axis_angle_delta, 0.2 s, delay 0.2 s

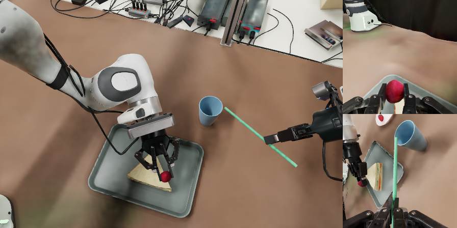R 450 -196 201, -22 66 -71, 54 -53 -66, 4. L 286 48 111, -69 -54 -47, -61 79 -2, 31. Camera 159 -18 754, 44 16 -88, 34 -94 0

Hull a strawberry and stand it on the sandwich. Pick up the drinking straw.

right position: 0.2 0.2 -0.2; rotation: -0.34 0.84 0.42 0.2; gripper: 0.0
left position: -0.7 0.2 -2.6; rotation: -0.78 0.52 0.36 2.8; gripper: 0.0
